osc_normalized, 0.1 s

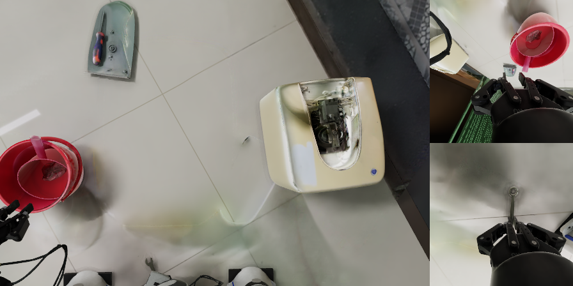R 40 50 34, 0 0 -100, -42 91 0, 11. L 366 361 400, 54 -35 -76, 20 94 -29, 40. Camera 500 -78 1336, 3 -7 -100, 0 -100 7

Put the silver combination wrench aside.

[-0.005, -0.002, -0.015, 0.000, 0.000, 0.000, 1.00, 0.000, 0.000, 0.000, 0.000, 0.000, 0.000, 0.09]
